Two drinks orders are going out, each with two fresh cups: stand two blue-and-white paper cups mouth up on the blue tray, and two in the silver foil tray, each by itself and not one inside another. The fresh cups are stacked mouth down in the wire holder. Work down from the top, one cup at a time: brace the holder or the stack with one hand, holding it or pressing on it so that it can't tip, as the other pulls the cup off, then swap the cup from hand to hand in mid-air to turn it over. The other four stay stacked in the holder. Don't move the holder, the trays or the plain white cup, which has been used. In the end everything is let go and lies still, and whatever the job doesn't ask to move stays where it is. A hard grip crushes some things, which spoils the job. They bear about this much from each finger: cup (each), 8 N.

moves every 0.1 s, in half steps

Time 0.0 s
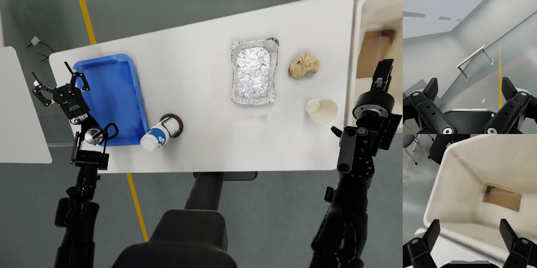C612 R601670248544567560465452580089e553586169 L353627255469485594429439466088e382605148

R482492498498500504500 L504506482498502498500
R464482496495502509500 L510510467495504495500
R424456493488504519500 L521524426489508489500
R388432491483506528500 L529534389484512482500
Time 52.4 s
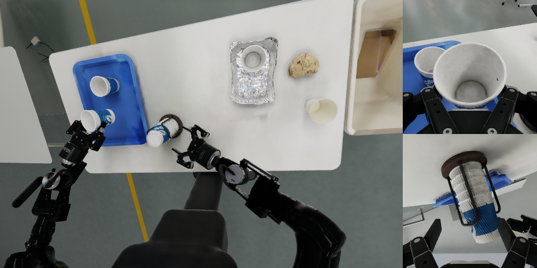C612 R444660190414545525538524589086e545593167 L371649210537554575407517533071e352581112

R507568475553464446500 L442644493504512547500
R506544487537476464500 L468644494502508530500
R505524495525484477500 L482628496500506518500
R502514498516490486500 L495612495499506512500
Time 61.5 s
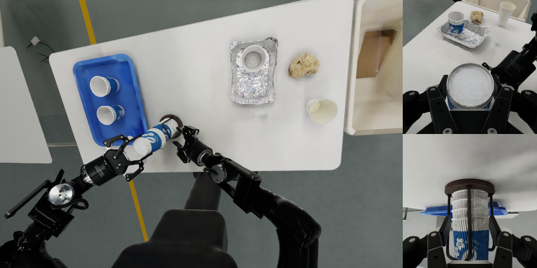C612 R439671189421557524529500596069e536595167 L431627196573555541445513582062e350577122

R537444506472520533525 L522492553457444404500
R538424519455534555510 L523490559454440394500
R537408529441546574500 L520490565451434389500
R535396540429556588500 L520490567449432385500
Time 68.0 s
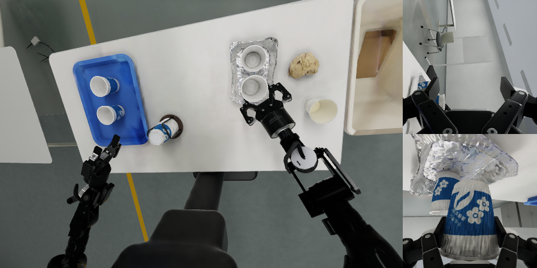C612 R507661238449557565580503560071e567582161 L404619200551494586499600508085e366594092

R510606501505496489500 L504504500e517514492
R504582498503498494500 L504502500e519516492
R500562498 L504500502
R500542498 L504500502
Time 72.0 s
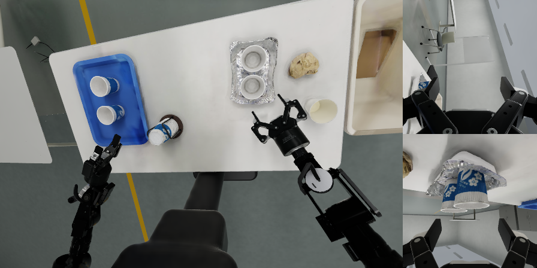C612 R517656226450558565579499561086e578575154 L405620201551494586498600508085e369596091

R505488493
R502494496
R502496498
hold
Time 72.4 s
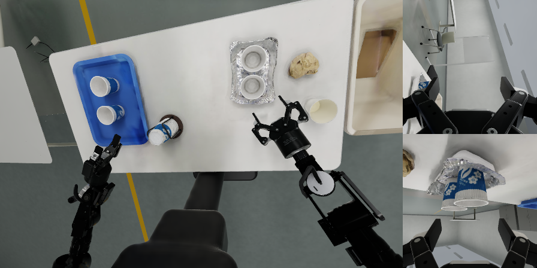C612 R518654225450558565579499561086e579573154 L405620201551494586498600508085e369596091

hold
hold
hold
hold
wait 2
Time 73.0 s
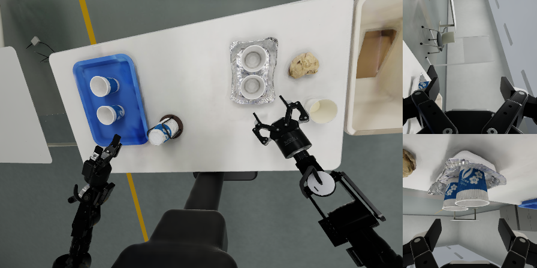C612 R518654225451558565579499561086e579573153 L405620201551494586498600508085e369596091

R496502500
R496502500
hold
hold
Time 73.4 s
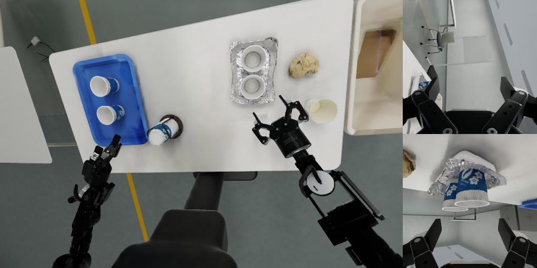C612 R518655225451558565579499561086e579573154 L405620201551494586498600508085e369596091

hold
hold
hold
hold
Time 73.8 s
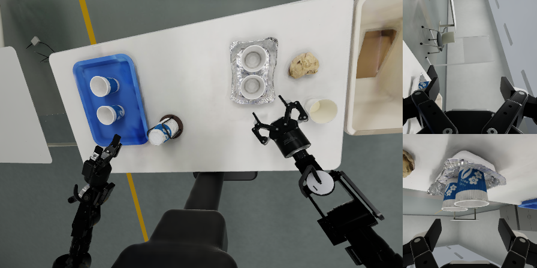C612 R518655225451558565579499561086e579573154 L405620201551494586498600508085e369596091

hold
hold
hold
hold
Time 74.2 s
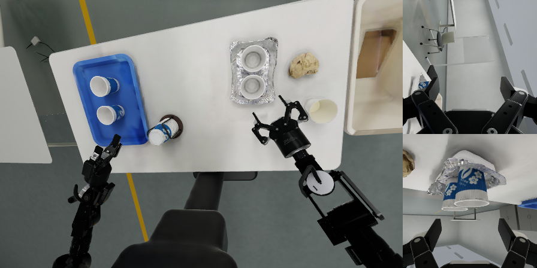C612 R518655225451558565579499561086e579573154 L405620201551494586498600508085e369596091

hold
hold
hold
hold
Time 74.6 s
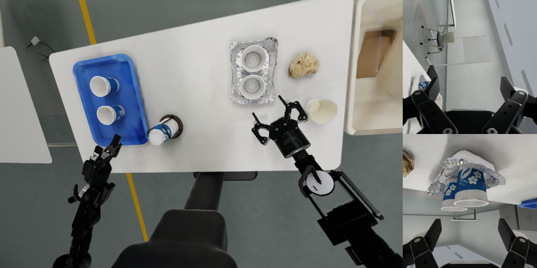C612 R517655225450558565579499561086e579573154 L405620201551494586498600508085e369596091

done
